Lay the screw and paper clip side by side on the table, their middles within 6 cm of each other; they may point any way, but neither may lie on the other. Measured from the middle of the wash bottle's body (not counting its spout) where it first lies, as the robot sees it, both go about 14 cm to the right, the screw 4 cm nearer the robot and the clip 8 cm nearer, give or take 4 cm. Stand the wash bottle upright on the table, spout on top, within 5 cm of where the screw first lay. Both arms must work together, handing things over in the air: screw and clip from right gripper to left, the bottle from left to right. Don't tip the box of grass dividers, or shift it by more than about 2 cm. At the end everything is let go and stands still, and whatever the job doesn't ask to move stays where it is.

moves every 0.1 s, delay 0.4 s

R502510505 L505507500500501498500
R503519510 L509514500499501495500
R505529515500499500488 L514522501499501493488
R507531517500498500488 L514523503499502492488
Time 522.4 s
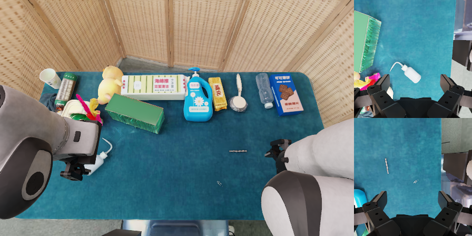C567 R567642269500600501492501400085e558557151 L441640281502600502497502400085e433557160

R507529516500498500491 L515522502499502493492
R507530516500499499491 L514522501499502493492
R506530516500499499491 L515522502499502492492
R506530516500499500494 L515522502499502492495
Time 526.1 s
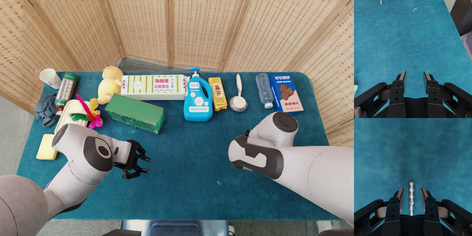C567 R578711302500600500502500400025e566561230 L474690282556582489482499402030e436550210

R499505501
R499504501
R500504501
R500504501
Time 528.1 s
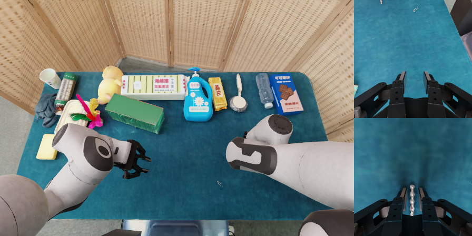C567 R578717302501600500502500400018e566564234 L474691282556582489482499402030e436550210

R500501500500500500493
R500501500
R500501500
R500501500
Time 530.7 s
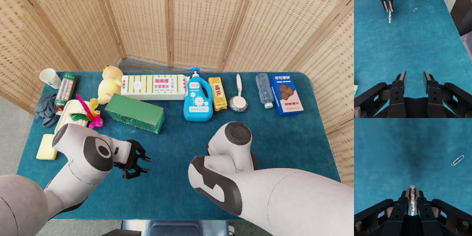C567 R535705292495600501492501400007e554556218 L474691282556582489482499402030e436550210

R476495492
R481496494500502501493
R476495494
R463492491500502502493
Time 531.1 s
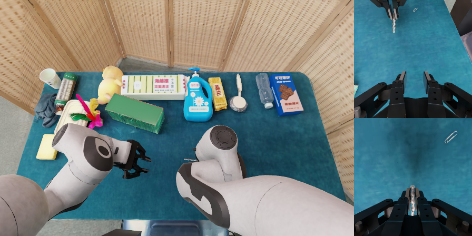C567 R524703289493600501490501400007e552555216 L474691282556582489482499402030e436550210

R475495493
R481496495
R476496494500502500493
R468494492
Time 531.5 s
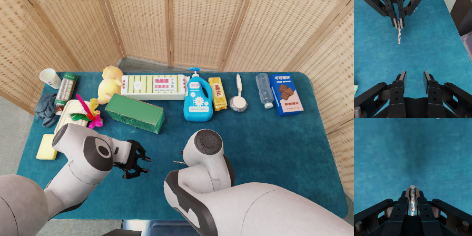C567 R512701286492600502488501401007e550554214 L474691282556582489482499402030e436550210

R478496494500501501493
R488497497
R488498497
R485498496500501500493
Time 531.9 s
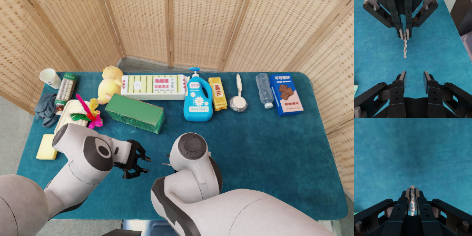C567 R501698283490600502485501401007e548554212 L474691282556582489482499402030e436550210

R489498497
R493499499
R493499499
R492499498500501500493
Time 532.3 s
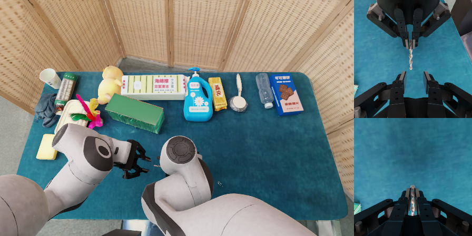C567 R494697281489599502484501401007e546554211 L474691282556582489482499402030e436550210

R493500498
R493500498
R495500500
R498500500
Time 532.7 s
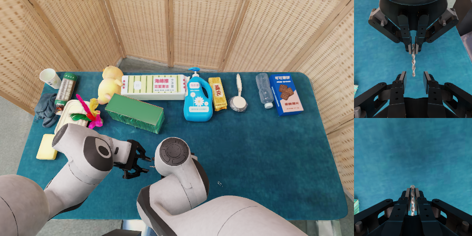C567 R491696280489599503483501401007e545554211 L474691282556582489482499402030e436550210

hold
hold
hold
L502501500
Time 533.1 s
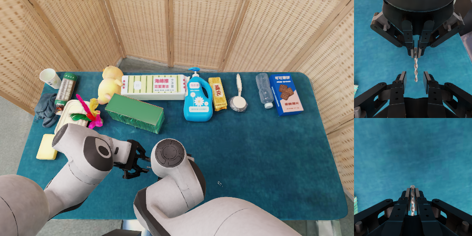C567 R489696279489599503483501402007e545554211 L474691282556582489482499402030e436550211

L503503499
L505505498
L505506498
L505505499
L504505499500500500490
L504505500501500500490
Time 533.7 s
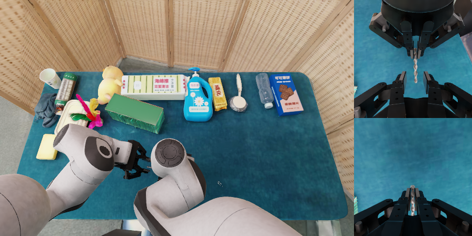C567 R489696279489599503483501402007e545554211 L475691281556582489482499402030e436550211

L503504500501500500490
L502503500
L500502500500500500481
L500501500500500500484
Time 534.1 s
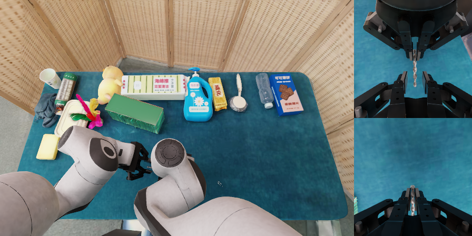C567 R489696279489599503483501402007e545554211 L477693281556582489482499402026e438551213

L500500500500500500488
L500500500500500500494
L500500500500500500494
L500500500500500500494
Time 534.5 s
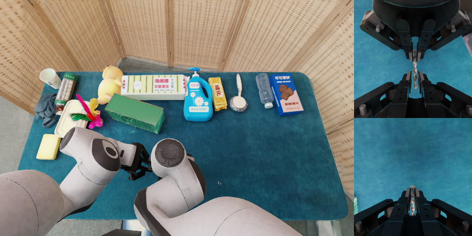C567 R489696279489599503482501402007e545554211 L478694281556582489482500402009e439551214

R499499500500500501517
R500499500500500501517
R505495499499502500516 L492504500
R512491497499504499507 L485507500
R525494494499508498500 L476511500499500499494
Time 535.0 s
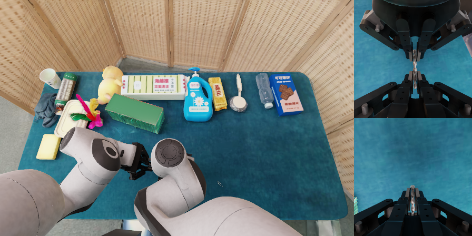C567 R489696279489599503482501402007e545554211 L478694281556582489482500402006e439551214

R534500491499510498500 L474512500499501498494
R533505491498509498500 L475512500
R531505494499509498500 L477511500500500499494
R531506493499510498500 L478510500500500498494
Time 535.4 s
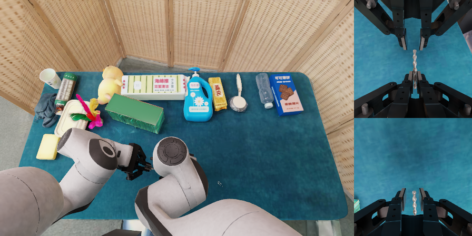C567 R492694279490599502478500403024e546553209 L473697281556582489482500402006e439551216

R535508490499510497500 L476510500
R523505494500506498500 L485507501
R521504495500505498500 L488507500
R527506494499508498500 L484509499499500499494
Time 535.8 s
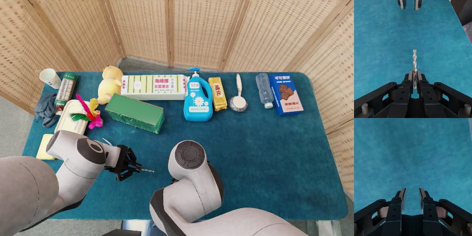C567 R506696276494600500464498407024e549552205 L463702280558581489482499402006e439553222

R538509491498510497500 L477512499
R524505495500506498500 L485507500
R521504495500506498500 L490506500
R527506492499509498500 L488508499499501499494
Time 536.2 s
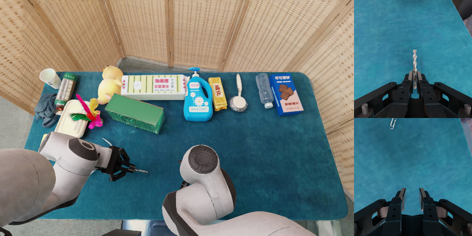C567 R516699273497600499453498412024e551551204 L456705280559580489482499402006e439555227

R538508490498510498500 L482512499
R524505495500506499500 L488508500
R520505495500506498500 L496505500
R524507493499508498500 L500505499
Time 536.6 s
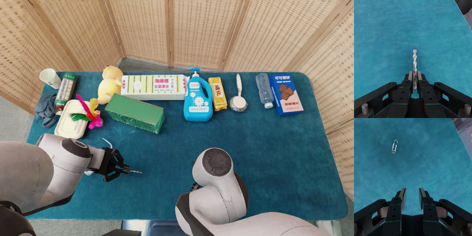C567 R528702270500600498443498418024e553551204 L450709280560579488482499402006e438557232

R531508493499508498500 L498507499
R522506496500505498500 L498506499
R514505496500504498500 L499503500
R512506496499505499500 L500502500
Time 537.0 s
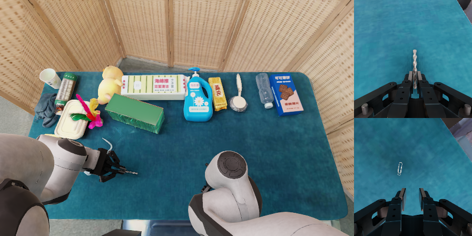C567 R539705268502600496434498425024e555551204 L445712280561578488482499402006e438560237

R513506497499504499500 L500502500
R510505498500503499500
R507503499 L499501500
R506502498500502500500 L500501500
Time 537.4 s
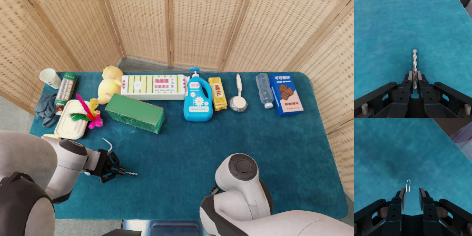C567 R547707266505600494427499431024e557551205 L445715280561578487482499402006e439561239

R504505499 L500502500500500500514
R502507499500502500500 L500501500500500500513
R501508500500503499500 L499501500500500500512
R502504500
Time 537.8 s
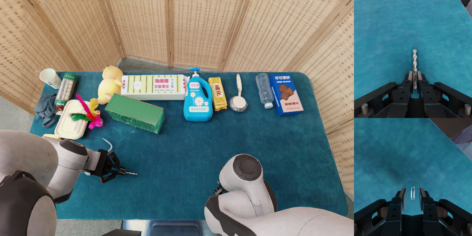C567 R551709265506600493425500434024e558552207 L445715280561578487482499402006e439562240

hold
hold
hold
R499503500500500501494
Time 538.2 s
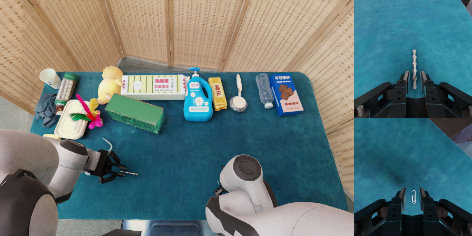C567 R552711265506600493422500437024e558552210 L445715280561578487482499402019e439562240

R498506500500500501494
R498507499
R498507500
R497506501
R497505501
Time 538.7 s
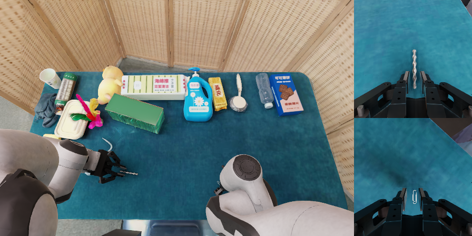C567 R552712265506600493422500437020e558553211 L445716280561578487482499402019e439562240

R498505500
R499504500
R499504500
R499504501
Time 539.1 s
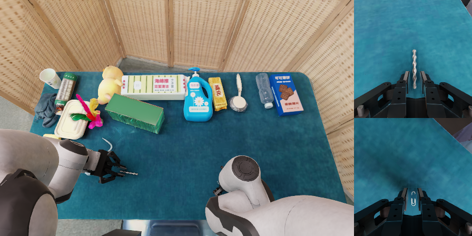C567 R551714265505600493422500437018e558554215 L445716280561578487482499402019e439562240

R500503501
R500503500
R500503500
R499503500
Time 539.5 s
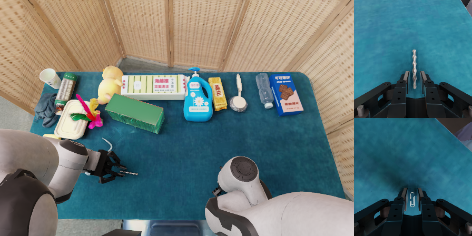C567 R551716265505600493422499437018e557555217 L445716280561578487482499402019e439562240

R499503501
R499504501
R500500500
hold
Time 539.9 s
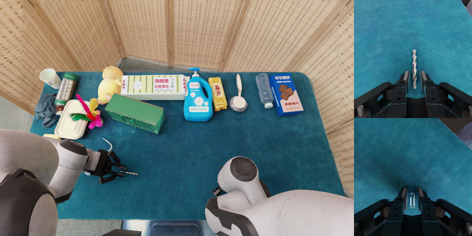C567 R551717265505600493422500437018e557555218 L445716280561578487482499402019e439562240

R500499500
hold
R500500500500500500482
R500501499500500500482
R500501499500500500486
R500501499500500500493
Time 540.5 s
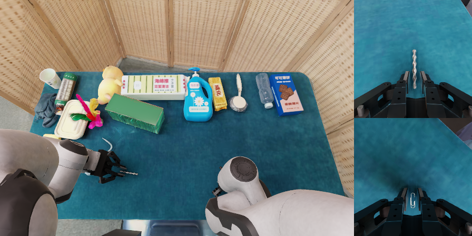C567 R551717265506600493422500437018e557555218 L445716280561578487482499402019e439562240

R500501500500500500493
R500501500500500500493
R495491501500498501493 L500493501
R490482502501496502493 L500486501
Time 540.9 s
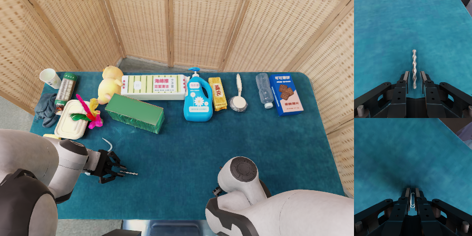C567 R551717265506600493422500437007e557555217 L445716280561578487482499402019e439562240

R479479504502493503493 L505481501
R471484504502491503493 L510482499
R467489506501491504493 L513485499
R467489508502491504493 L513486500
R467489508502491504493 L513486499
R466491506502490504493 L514487499
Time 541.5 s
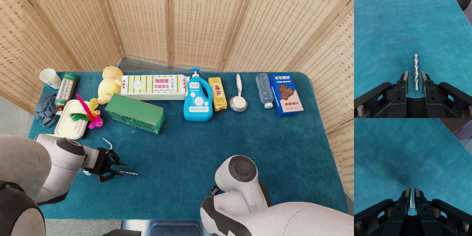C567 R545710266503600496428499430007e556553210 L446710280561578487482499402019e437559235

R478494504501494503493 L510492499
R479493505501495503493 L511493499
R473492506501492503493 L514491499501500501500
R462490508502490504493 L519487500
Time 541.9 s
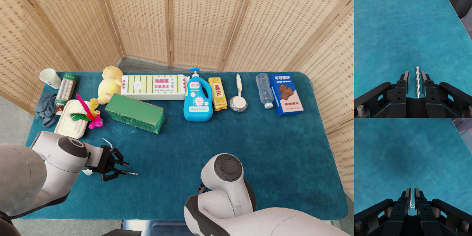C567 R531706270498600499439498421007e553552207 L451705281561578487482498402019e437556229

R476494504501494503493 L513492499
R480495504501494503493 L510494498
R474493506502491504493 L513492500
R462490509502491505493 L520488500500500501500
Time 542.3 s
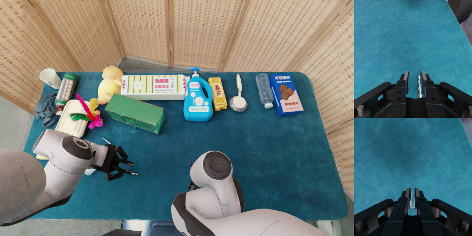C567 R519703272494600501449498414007e551552207 L457701281561579488481499402019e437554224

R476495504500495503493 L513492499
R480496505500494502493 L511493498
R475494506502491503493 L512492499
R468492507502492504493 L516489500
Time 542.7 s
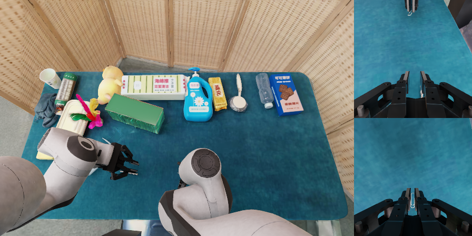C567 R508700275489599503460498408007e549552206 L463697281560579488481499402019e437552220

R478495504501495503493 L511493499501499501500
R485497504500496502493 L508495499
R486496503500496502493 L508496498
R484496502500496502493 L509495499
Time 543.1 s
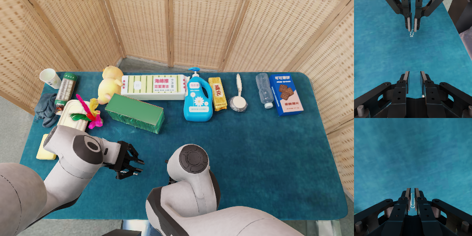C567 R497697277484599504470499405007e548553208 L468694282560579487481499402019e436551216

R488497501501497501493 L506496500
R491499501501498501493 L505497500
R492499502500498501493 L504498499
R493499502500498501493 L505498499
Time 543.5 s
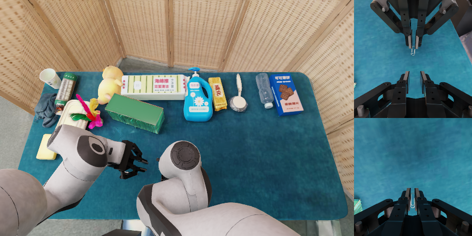C567 R491695279481598504477499403007e546553209 L472692281559580488482499402019e436551213

R492498502500498501493 L505497499
R492498501500498501493 L505497499
R494499500 L503498499
R497499500 L502499499
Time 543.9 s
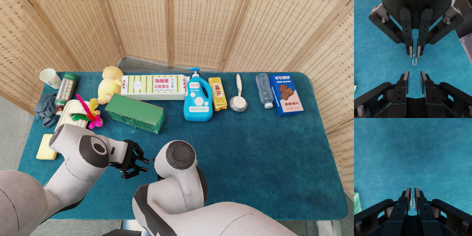C567 R487695280480598504480500402007e546554210 L473691282559580488482499402019e436550212

hold
hold
hold
hold
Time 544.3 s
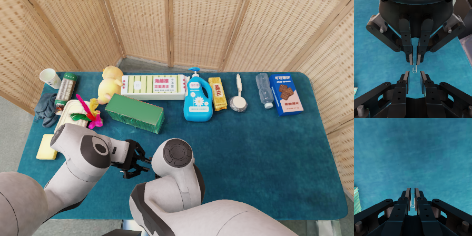C567 R485694280479598504482500402007e545554211 L475690282559580488482499402019e436550211

hold
hold
hold
hold
L501502500
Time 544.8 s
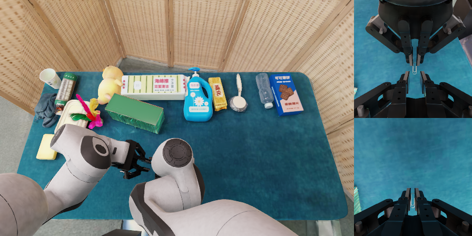C567 R485694280479598504482500402007e545554211 L475690281559580489482499402019e436550211

L503504500
L504506500
L504508500
L504507501500501500500
L505507501
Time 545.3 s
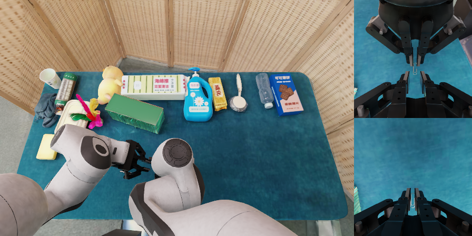C567 R485694280479598504482500402007e545554210 L475690281559580489482499402019e436550211

L505506501
L504505501
L502504501
L501503501500500500481
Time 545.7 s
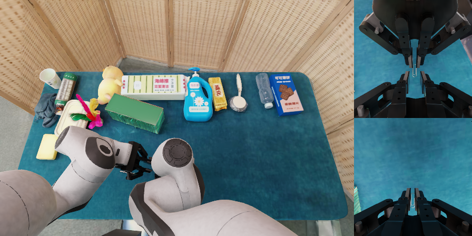C567 R485694280479598504482500402007e545554210 L477693281559580488482499402019e437551213

L501502501500501500481
L501501501500501500485
L500501501500500500493
L500501501500500500493
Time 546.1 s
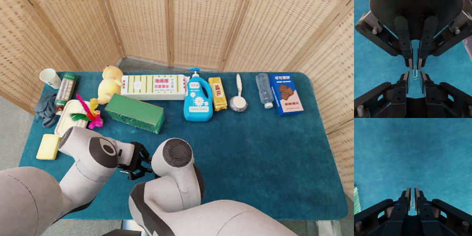C567 R485694280479598504482500402007e545554210 L478694281559580488482499402017e439551215

L500501501500500500493
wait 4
R499500500500500500516
R499499500500500500516
R503497499500499500516 L490506498500500502493
R508494499500498499507 L481510493500500503493
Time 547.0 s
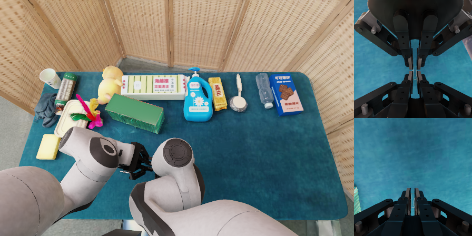C567 R485694280479598504482500402007e545554210 L478694281559580488481500402007e439551215

R513490502500497498507 L472513489500500504493
R515487506500496497507 L469513488501500504493
R516487508500495497505 L469514488501501504493
R515486509500495497514 L470515488500501504493
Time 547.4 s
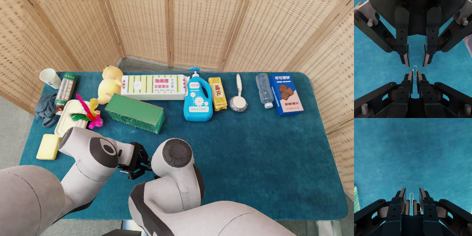C567 R485693279479598504483500401024e546554209 L476696281558581489482499402007e439551216

R515486510500496497514 L470515489500500504493
R516486510500496496511 L470514489501500504493
R518484512500495496517 L472516488501500504493
R519482514500494496515 L473518489500500504493
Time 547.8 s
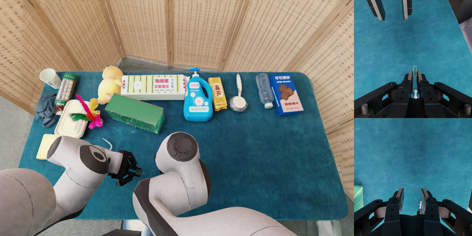C567 R490688281482598502490501401032e548552205 L463702276553584490482500402007e437552217

R515485512499495497512 L480514492
R514487511499496496517 L489510496
R513489510500496496513 L495508499501500500493
R514487511500497497510 L496509498
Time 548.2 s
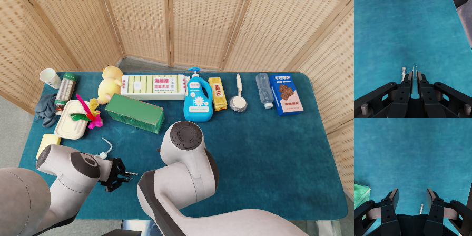C567 R496681285487599502497501400052e550551201 L451709271548587491482499402007e437553221

R510491507500497498500 L497507498
R508494506500498498509 L499503500
R508495505500498498509 L500502500
R509494506500498498506 L500502499
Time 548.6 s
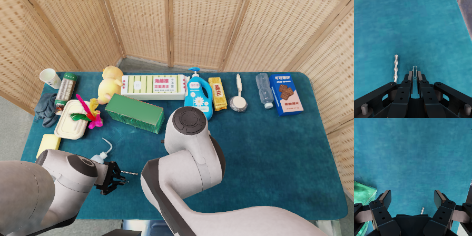C567 R501675290491600500503501400073e552550200 L446713269546588491482499402007e438554226

R508495505
R507496505500499499500 L500501500
R505498504 L500501500
R506496504500499499500 L500501500500500500514
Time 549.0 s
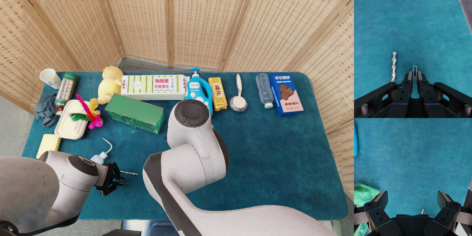C567 R503673291493600500506500400083e552550199 L445715269546588491482499402007e439555228

R506496504500498498500 L500501499500500500512
R506497504 L501501500500500500511
R504499503 L500501499
R503501501
